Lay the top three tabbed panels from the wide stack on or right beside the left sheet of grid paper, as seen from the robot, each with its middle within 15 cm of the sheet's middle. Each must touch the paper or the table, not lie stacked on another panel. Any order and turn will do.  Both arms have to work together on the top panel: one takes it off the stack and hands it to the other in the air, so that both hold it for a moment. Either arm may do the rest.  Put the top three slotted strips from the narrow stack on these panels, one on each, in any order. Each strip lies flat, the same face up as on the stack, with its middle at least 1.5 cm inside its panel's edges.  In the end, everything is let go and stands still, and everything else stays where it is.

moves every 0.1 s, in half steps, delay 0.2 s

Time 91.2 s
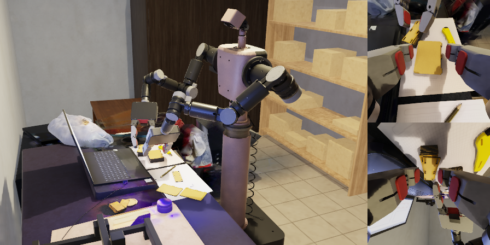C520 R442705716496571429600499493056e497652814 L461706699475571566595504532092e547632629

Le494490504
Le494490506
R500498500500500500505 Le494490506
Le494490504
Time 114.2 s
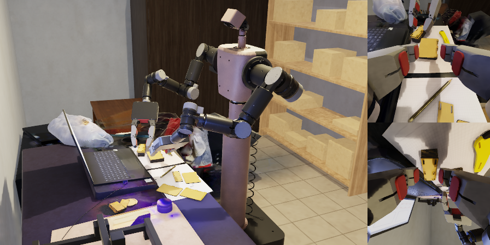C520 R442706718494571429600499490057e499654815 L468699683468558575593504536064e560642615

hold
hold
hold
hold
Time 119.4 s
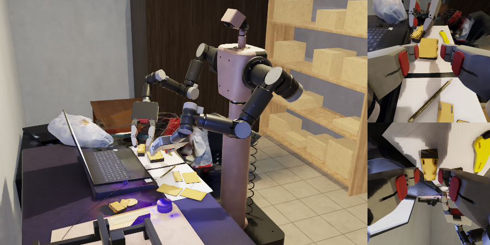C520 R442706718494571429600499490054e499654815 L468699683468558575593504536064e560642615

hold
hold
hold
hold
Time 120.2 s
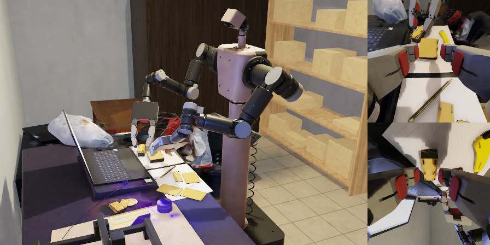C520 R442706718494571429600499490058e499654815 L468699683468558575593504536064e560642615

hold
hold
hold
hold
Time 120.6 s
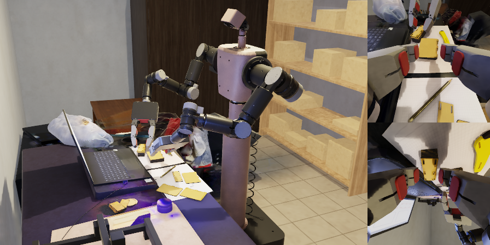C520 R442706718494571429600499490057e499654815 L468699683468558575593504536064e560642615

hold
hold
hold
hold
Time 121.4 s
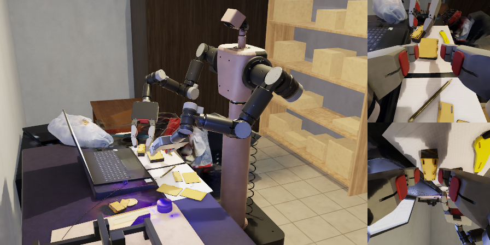C520 R442706718494571429600499490054e499654815 L468699683468558575593504536064e560642615

hold
hold
hold
hold
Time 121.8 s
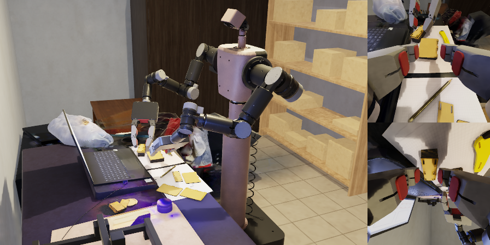C520 R442706718494571429600499490058e499654815 L468699683468558575593504536064e560642615

hold
hold
hold
hold
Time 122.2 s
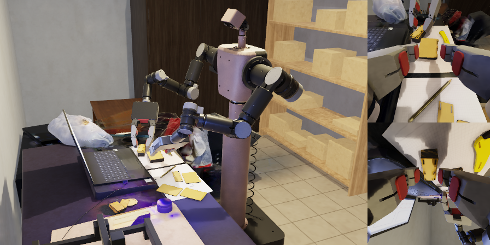C520 R442706718494571429600499490059e499654815 L468699683468558575593504536064e560642615

hold
hold
hold
hold
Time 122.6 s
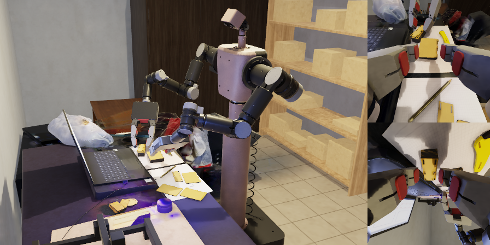C520 R442706718494571429600499490057e499654815 L468699683468558575593504536064e560642615

hold
hold
hold
hold
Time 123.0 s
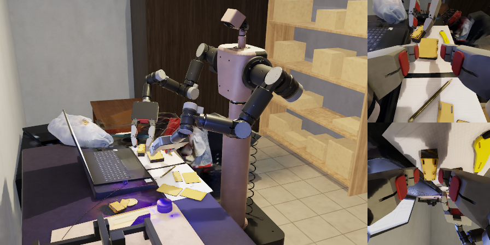C520 R442706718494571429600499490055e499654815 L468699683468558575593504536064e560642615

hold
hold
hold
R500500500500500500505
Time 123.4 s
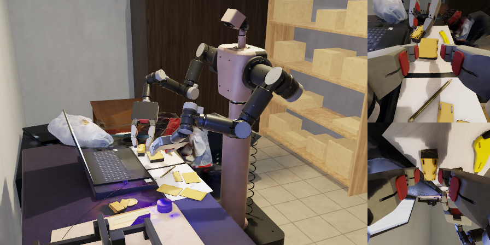C520 R442706718494571429600499490054e499654815 L468699683468558575593504536064e560642615

hold
hold
hold
hold
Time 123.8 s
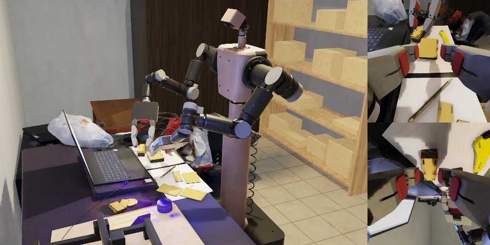C520 R442706718494571429600499490059e499654815 L468699683468558575593504536064e560642615

hold
hold
hold
hold
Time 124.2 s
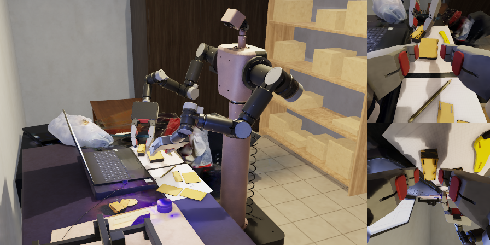C520 R442706718494571429600499490058e499654815 L468699683468558575593504536064e560642615

hold
hold
hold
hold
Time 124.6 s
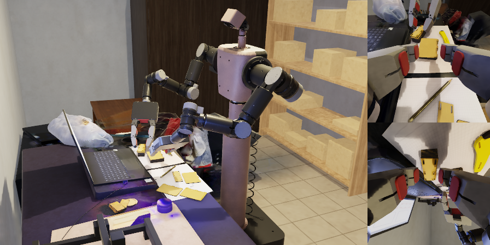C520 R442706718494571429600499490056e499654815 L468699683468558575593504536064e560642615

hold
hold
hold
hold
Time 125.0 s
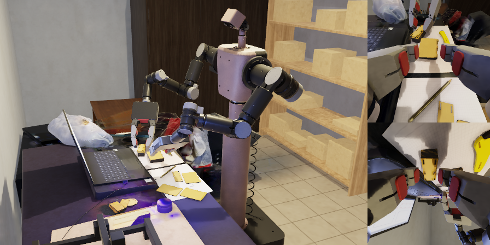C520 R442706718494571429600499490054e499654815 L468699683468558575593504536064e560642615

hold
hold
hold
hold
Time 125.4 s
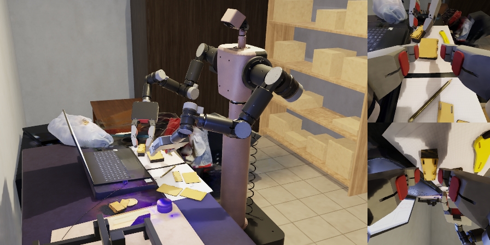C520 R442706718494571429600499490057e499654815 L468699683468558575593504536064e560642615

hold
hold
hold
hold
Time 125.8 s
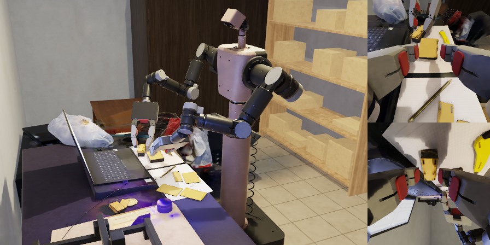C520 R442706718494571429600499490059e499654815 L468699683468558575593504536064e560642615

hold
hold
hold
hold
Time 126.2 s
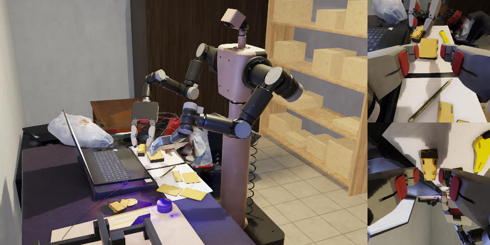C520 R442706718494571429600499490057e499654815 L468699683468558575593504536064e560642615

hold
hold
hold
hold
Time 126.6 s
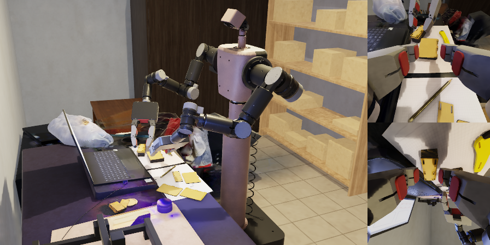C520 R442706718494571429600499490056e499654815 L468699683468558575593504536064e560642615

hold
hold
hold
hold
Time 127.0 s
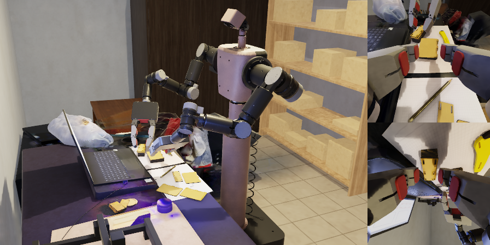C520 R442706718494571429600499490055e499654815 L468699683468558575593504536064e560642615

hold
hold
hold
hold
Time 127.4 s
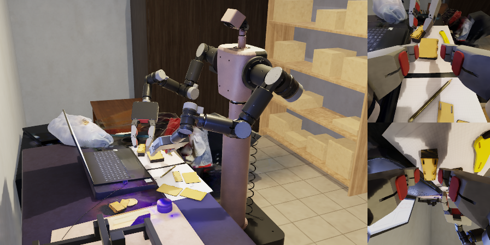C520 R442706718494571429600499490055e499654815 L468699683468558575593504536064e560642615

hold
hold
hold
hold
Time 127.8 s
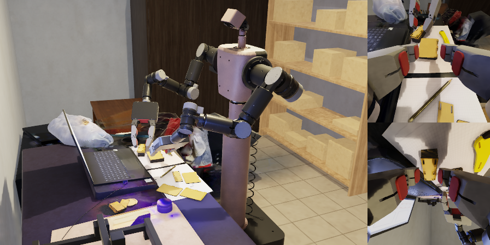C520 R442706718494571429600499490059e499654815 L468699683468558575593504536064e560642615

hold
hold
hold
hold
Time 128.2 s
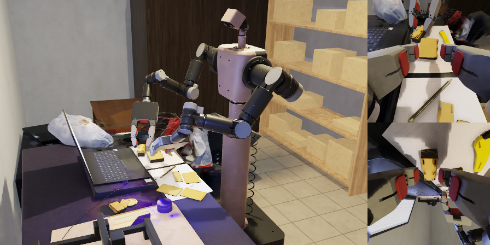C520 R442706718494571429600499490058e499654815 L468699683468558575593504536064e560642615

hold
hold
hold
hold
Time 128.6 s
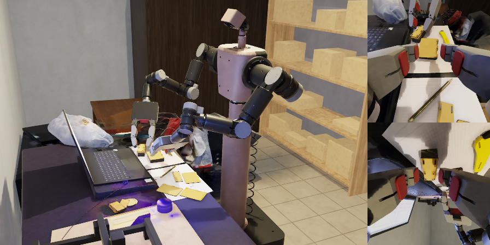C520 R442706718494571429600499490056e499654815 L468699683468558575593504536064e560642615

hold
hold
hold
hold
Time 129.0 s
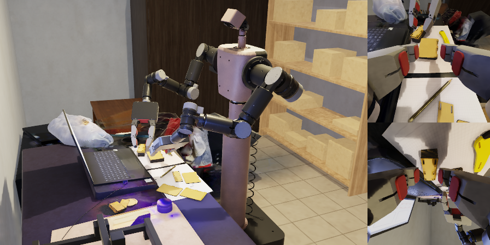C520 R442706718494571429600499490055e499654815 L468699683468558575593504536064e560642615

hold
hold
hold
hold
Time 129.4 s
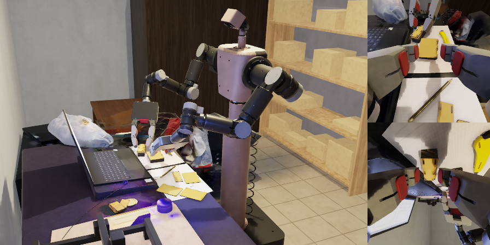C520 R442706718494571429600499490057e499654815 L468699683468558575593504536064e560642615

hold
hold
hold
hold
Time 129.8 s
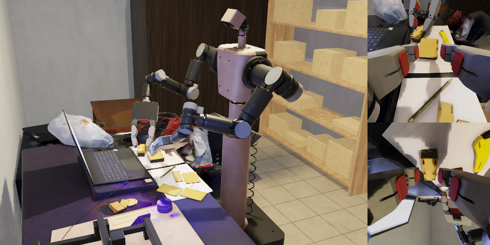C520 R442706718494571429600499490059e499654815 L468699683468558575593504536064e560642615

hold
hold
hold
hold
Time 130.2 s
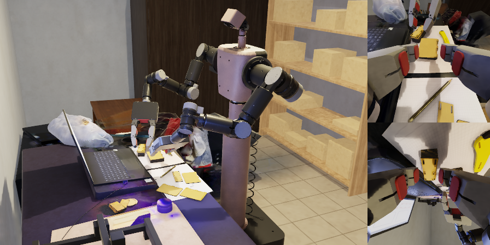C520 R442706718494571429600499490056e499654815 L468699683468558575593504536064e560642615

hold
hold
hold
hold
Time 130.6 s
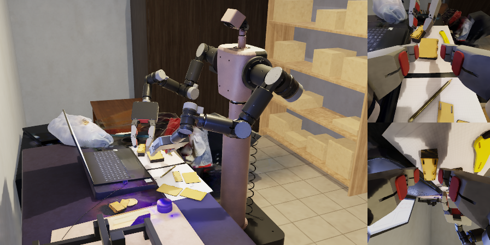C520 R442706718494571429600499490055e499654815 L468699683468558575593504536064e560642615

hold
hold
hold
hold
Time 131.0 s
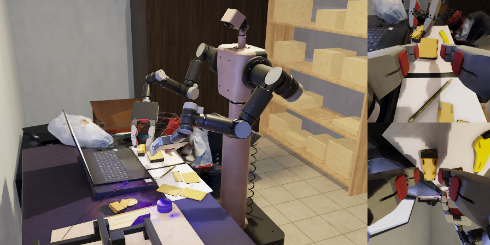C520 R442706718494571429600499490055e499654815 L468699683468558575593504536064e560642615

hold
hold
hold
hold
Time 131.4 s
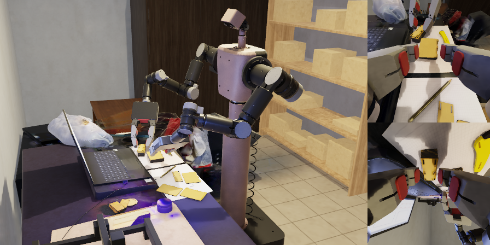C520 R442706718494571429600499490057e499654815 L468699683468558575593504536064e560642615

hold
hold
hold
hold
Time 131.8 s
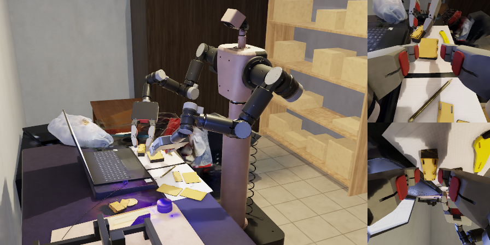C520 R442706718494571429600499490059e499654815 L468699683468558575593504536064e560642615

hold
hold
hold
hold
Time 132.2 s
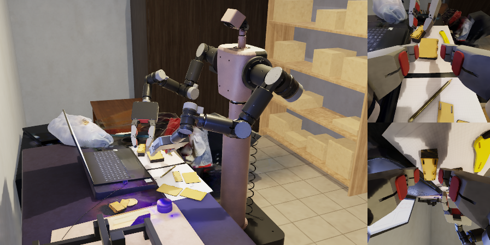C520 R442706718494571429600499490058e499654815 L468699683468558575593504536064e560642615

hold
hold
hold
hold
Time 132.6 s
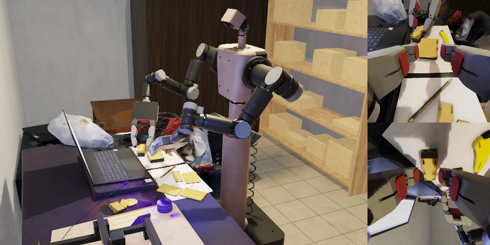C520 R442706718494571429600499490056e499654815 L468699683468558575593504536064e560642615

hold
hold
hold
hold
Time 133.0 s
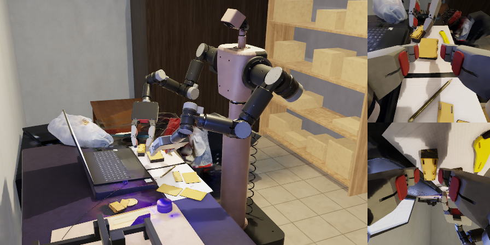C520 R442706718494571429600499490055e499654815 L468699683468558575593504536064e560642615

hold
hold
hold
hold
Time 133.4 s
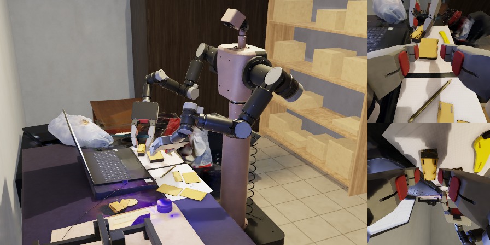C520 R442706718494571429600499490055e499654815 L468699683468558575593504536064e560642615

hold
hold
hold
hold
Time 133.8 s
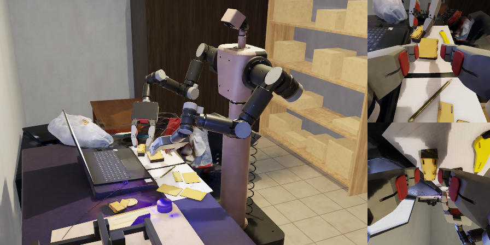C520 R442706718494571429600499490058e499654815 L468699683468558575593504536064e560642615

hold
hold
hold
hold
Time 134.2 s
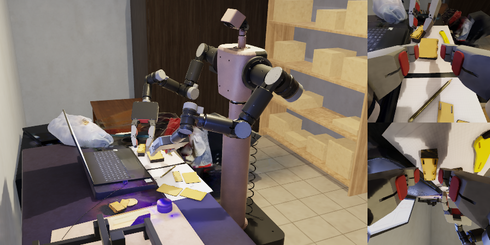C520 R442706718494571429600499490058e499654815 L468699683468558575593504536064e560642615

hold
R501502498500500500496
hold
R500500500500500500493
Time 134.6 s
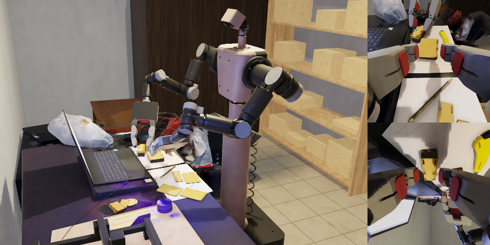C520 R442706718494571429599499490051e499654815 L468699683468558575593504536064e560642615

R500500500500500500495
hold
hold
hold
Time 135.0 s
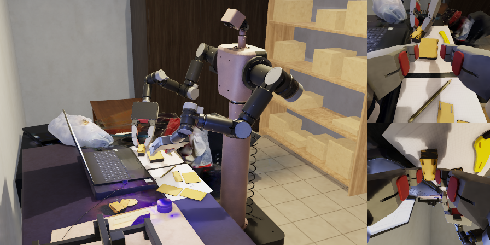C520 R442706718494571429599499490044e499654815 L468699683468558575593504536064e560642615

hold
hold
hold
hold
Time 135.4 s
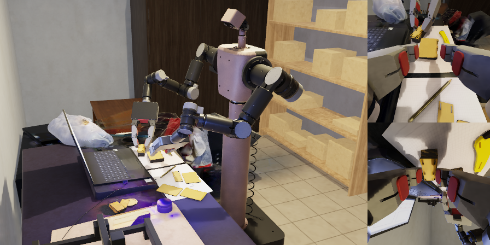C520 R442706718494571429599499490041e499654815 L468699683468558575593504536064e560642615

hold
hold
hold
hold
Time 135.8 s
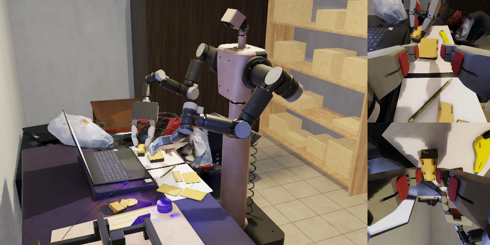C520 R442706718494571429599499490044e499654815 L468699683468558575593504536064e560642615

hold
hold
hold
hold
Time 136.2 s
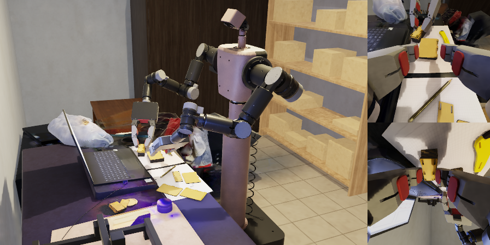C520 R442706718494571429599499490043e499654815 L468699683468558575593504536064e560642615

hold
hold
hold
hold
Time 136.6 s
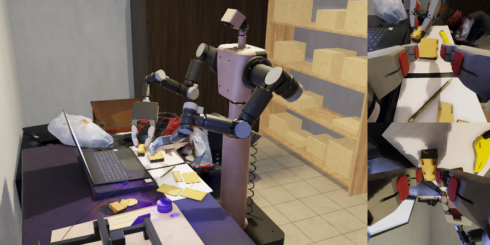C520 R442706718494571429599499490041e499654815 L468699683468558575593504536064e560642615

hold
hold
hold
hold
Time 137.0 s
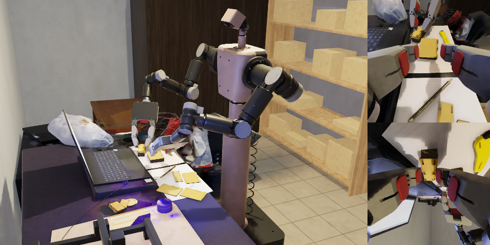C520 R442706718494571429599499490044e499654815 L468699683468558575593504536064e560642615

hold
hold
hold
hold
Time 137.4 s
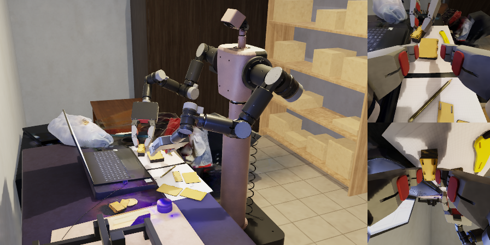C520 R442706718494571429599499490043e499654815 L468699683468558575593504536064e560642615

hold
hold
hold
hold
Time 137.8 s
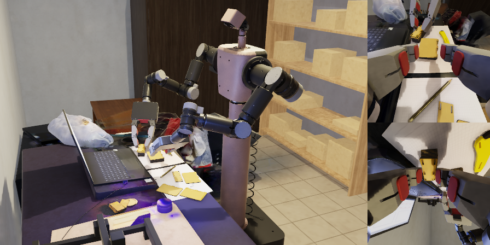C520 R442706718494571429599499490041e499654815 L468699683468558575593504536064e560642615

hold
hold
hold
hold
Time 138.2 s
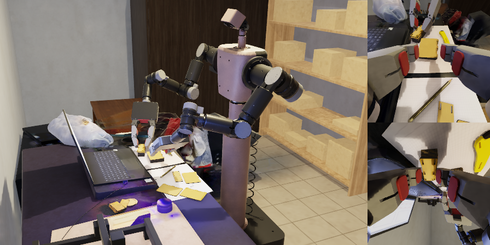C520 R442706718494571429599499490044e499654815 L468699683468558575593504536064e560642615

hold
hold
hold
hold
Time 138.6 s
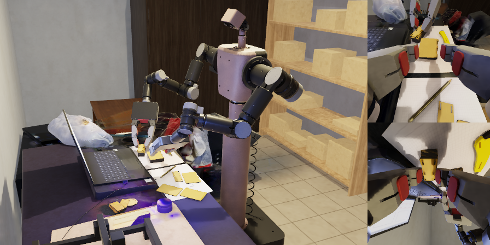C520 R442706718494571429599499490043e499654815 L468699683468558575593504536064e560642615

hold
R500500500500500500493
R500500500500500500494
R500500500500500500511
